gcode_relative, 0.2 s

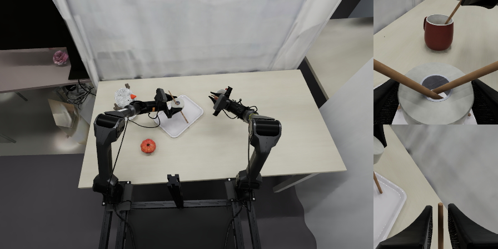R 451 -190 180, 73 65 -21, 62 -49 62, 16. L 440 0 130, 31 -89 -33, -94 -33 2, 74. Camera -187 -41 1041, 48 -1 -88, -4 -100 -1

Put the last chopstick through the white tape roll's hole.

T1 G91 G1 X-0.4 Y0.1 Z0.3 A0.0 B0.0 C0.3 S0.0
T2 G91 G1 X0.0 Y0.0 Z0.0 A0.0 B0.0 C0.0 S32.6
